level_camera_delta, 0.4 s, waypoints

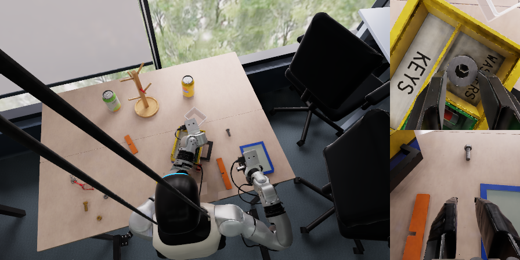R 177 941 352, -27 54 80, 95 1 32, 18. L -28 965 454, -16 88 45, 95 1 32, 30. Camera 1041, -2 89 46, 100 2 0

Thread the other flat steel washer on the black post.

R500500500500500500501 L501491503503502502470
